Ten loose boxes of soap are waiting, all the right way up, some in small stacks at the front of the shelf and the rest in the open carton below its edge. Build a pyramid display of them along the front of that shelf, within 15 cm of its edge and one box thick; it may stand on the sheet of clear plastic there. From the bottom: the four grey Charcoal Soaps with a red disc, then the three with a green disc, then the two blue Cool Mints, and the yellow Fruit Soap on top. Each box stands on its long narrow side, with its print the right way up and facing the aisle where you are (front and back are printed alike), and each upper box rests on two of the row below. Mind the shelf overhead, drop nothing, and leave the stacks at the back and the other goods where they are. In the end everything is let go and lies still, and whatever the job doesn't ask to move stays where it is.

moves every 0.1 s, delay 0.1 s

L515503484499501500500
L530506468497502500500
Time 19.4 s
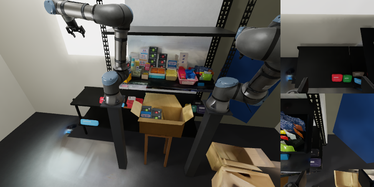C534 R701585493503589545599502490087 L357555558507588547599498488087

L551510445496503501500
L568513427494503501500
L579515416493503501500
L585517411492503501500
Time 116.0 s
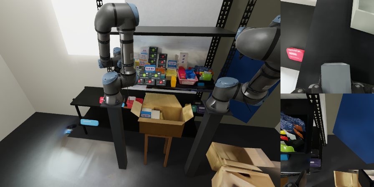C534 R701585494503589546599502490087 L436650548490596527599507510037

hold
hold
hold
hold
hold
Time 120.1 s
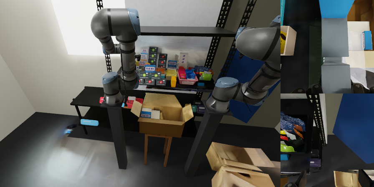C534 R701585494503589546599502490087 L483634527526597497488500401038

L500501499500500500520
L500500499500500500506
hold
hold
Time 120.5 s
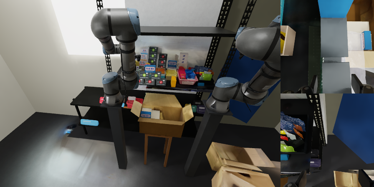C534 R701585494503589546599502490087 L483634527526597497488500401060

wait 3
R480508493501493501466 L478497503
R461516486502486501466 L457494505
R433528477504477502466 L435491508
R412537470505470503490 L420489510
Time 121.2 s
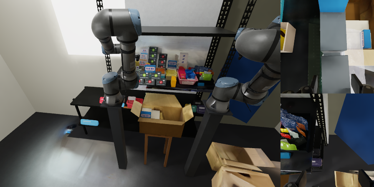C534 R697586492500589546600503494083 L479633527526597497488500401060

R398544469505464503475 L427492505501499502500
R390548469504460504491 L438495499501497503500
R387550474502457504500 L450499476502488510500
R386551480500455505500 L457503455504479515500
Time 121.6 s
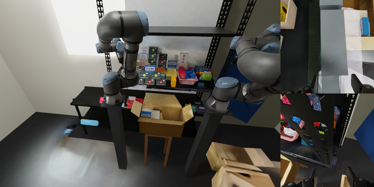C534 R674595485485587548597505522053 L462631528525597498489500401060

R394549489498456504500 L454491445503474515500
R401546496496458503500 L448478443502471513500
R401548502494457501500 L434457449501469507500
R397551505492456499500 L422440454500467502500
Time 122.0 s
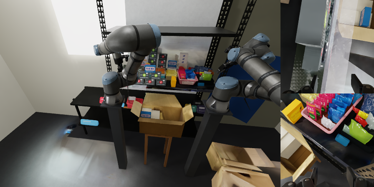C534 R648607482466586538583508556053 L450629517514599504508503400060

R393554509490457496500 L412431465501465496500
R391557511489459493500 L406427474503463493500
R391560511489464491500 L403428490505461490500
R391562511490468489500 L400429504507460488500
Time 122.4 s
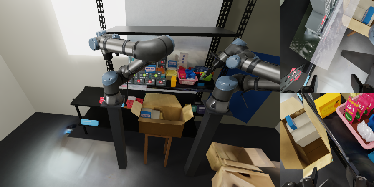C534 R623619485458589517558512580053 L430614508513599508536503407060

R393565508492472489500 L403431523508460488500
R395568506494476489500 L407433539508461488500
R398571500497479491500 L411433553508462489500
R400574496499482494500 L415433564508463489500
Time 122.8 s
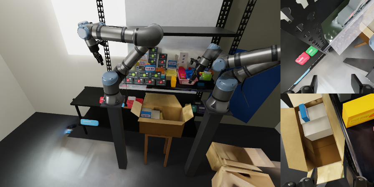C534 R597634488464593501538514591053 L407597512518596519564503423060

R403577490502484498500 L418434571508465491500
R406579487504486502500 L421434576507466491500
R409581483506488506500 L423434578507466492500
R413583481507490510500 L424435579507467493500
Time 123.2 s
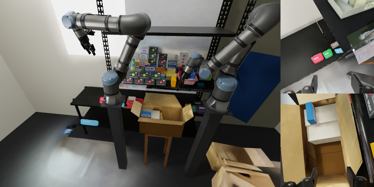C534 R572652486467594496525513596053 L387581527518593531584501446060

R419584480508492514500 L426436578508468494527
R423583479509493517500 L428438576508469495527
R427585476510495521500 L438447565507474496527
R429588474511496524500 L448455554506478497527
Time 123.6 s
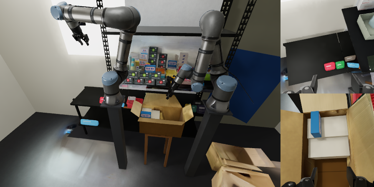C534 R552671482458591499517509598053 L369565545513590541596499471066

R431587471511498527500 L463468539505485498515
R432586469511499529500 L474478527503490499500
R441572472509500526500 L483486518502493499500
R451557477507501521500 L489491512501496499500
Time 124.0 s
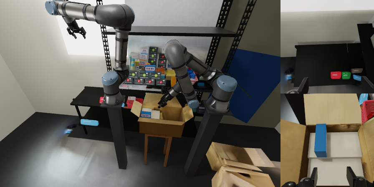C534 R534691476440580506514503599053 L359557556508588546599498485087

R464539485505501515500 L493495508
R473525491503501509500 L496497505
R482515496502501505500 L497499503
R489508498 L498499502
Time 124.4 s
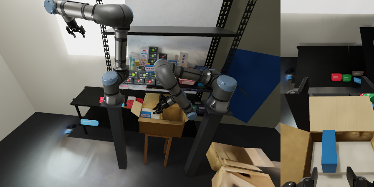C534 R524702472429570510514500599053 L357555558508588547599498488087

R494504499
R497502500
hold
hold
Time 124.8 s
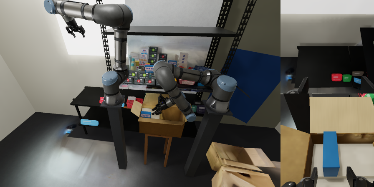C534 R522703471428569511514500599053 L357555558508588547599498488087

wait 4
R482509503
R463517506
R455521507
R452521508
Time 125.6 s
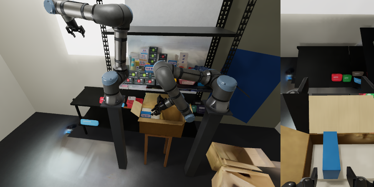C534 R519706472429569511515499599053 L357555558508588547599498488087

R462516506
R471511505
R480507503
R485505502
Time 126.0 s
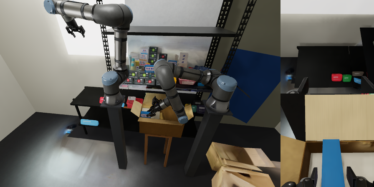C534 R509710473429569511515499599053 L357555558508588547599498488087

R490502502500500501460
R494500501500500501460
R497499501500500500460
hold
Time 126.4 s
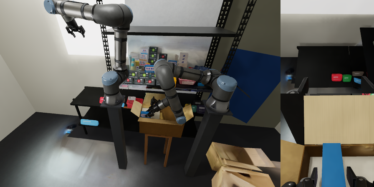C534 R507711473428569511515499599048 L357555558508588547599498488087

R500499501500500500460
R499499501500500500466
R500499501500500500466
R500499501500500500466
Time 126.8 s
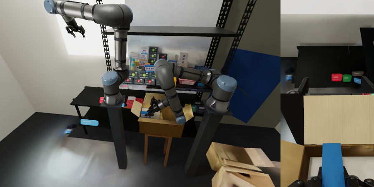C534 R507711473429569511515499599034 L357555558508588547599498488087

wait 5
R508480500
R515459500
R517430507500501501490
R516408514
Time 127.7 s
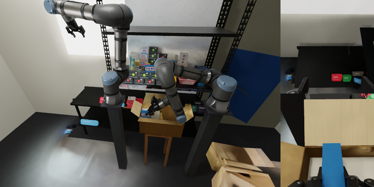C534 R508707474429569511515499599034 L357555558508588547599498488087

R506392524500503501490
R497384532500504500490
R488381537500505500490
R482381540500505500490
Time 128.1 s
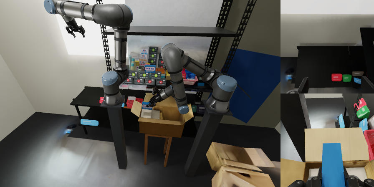C534 R509683478428569512516500599034 L357555558508588547599498488087

R480382541500505500490
R479383541500505501490
R479386541500505501490
R478388541501505501490
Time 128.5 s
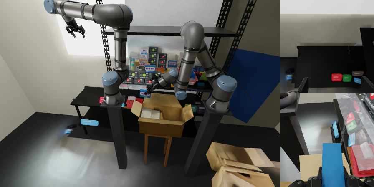C534 R504655488429569515521500598034 L357555558508588547599498488087

R474388543501504501490
R470388546501503501490
R462396550500501501490
R456405554500498501490
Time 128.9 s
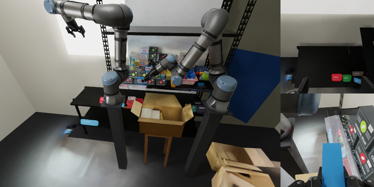C534 R498629498429568518524499597034 L357555558508588547599498488087

R460430559500495500490
R466453563500492500490
R479476564499491500490
R490495563499490499490
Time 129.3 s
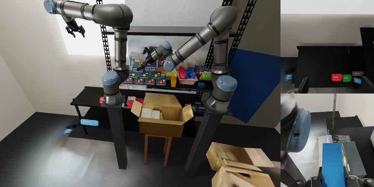C534 R488610512428568516521499598034 L357555558508588547599498488087

R500503549499492499490
R507507536499494499490
R507506522500496500490
R505505512
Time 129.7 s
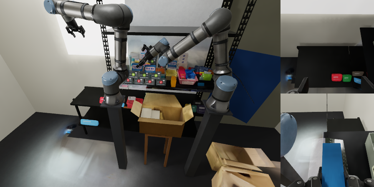C534 R487609524428568510514500599034 L357555558508588547599498488087

R503503507
R501502504
R500501502
hold
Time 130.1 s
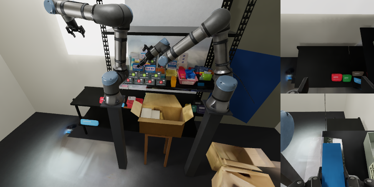C534 R488610526427568509512500599034 L357555558508588547599498488087

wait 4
R502503499
R505506499
R505509499
R505513499
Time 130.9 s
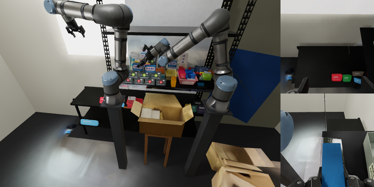C534 R488611526427568509512500599034 L357555558508588547599498488087

R504511499
R503508500
R503505500
R502503500
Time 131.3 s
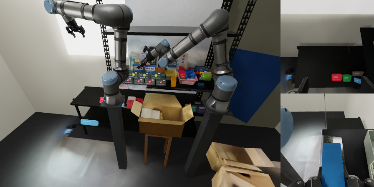C534 R489613526427568509512500599034 L357555558508588547599498488087

R502503500500500499524
R502502499500500499524
R501502499500500499524
R501502500500500500524
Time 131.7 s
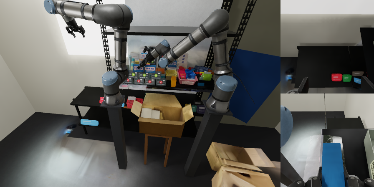C534 R489613526427568509512500599034 L357555558508588547599498488087

R500500500500500500523
R500500500500500500507
hold
hold
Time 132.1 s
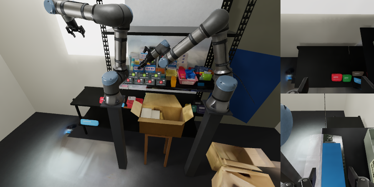C534 R489614526428568509512500599058 L357555558508588547599498488087

R513481498501500508500
R526463496502500515500
R534453494502502518500
R539450493502504517500
R552463488503519512500
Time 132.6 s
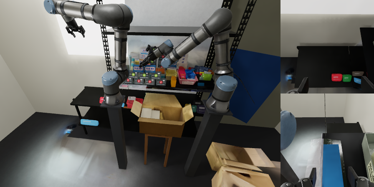C534 R494608526422562510513500599057 L357555558508588547599498488087

R564476482503534508500
R579485476503549503505
R592489471502559500505
R593502469501560499505
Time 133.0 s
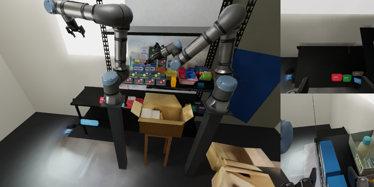C534 R508601522423556530536499593057 L357555558508588547599498488087

R591514469501559499505
R585532470502555501500
R578546471503551502500
R571554474505545503500
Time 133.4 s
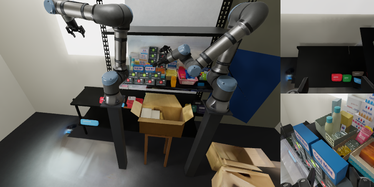C534 R529605514448559562576498565062 L357555558508588547599498488087

R565558476506540504500
R563558478507536504500
R562559480508533504500
R563558480509532504500
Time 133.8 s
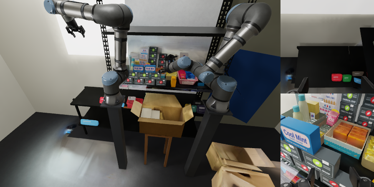C534 R545619508472556578594498535062 L357555558508588547599498488087

R564557481511532504500
R563554480512531503500
R561551480513530502500
R553543482512526501500
